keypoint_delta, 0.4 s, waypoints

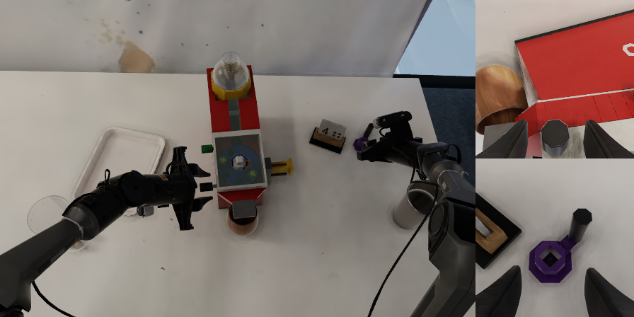R 366 798 511, -18 74 65, 96 0 27, 46. L -64 707 340, 53 74 40, -10 -42 90, 43. Camera 854, 1 86 50, 100 -1 0

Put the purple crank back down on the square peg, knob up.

R491534524494500498503499503 L479464489502488511503498506
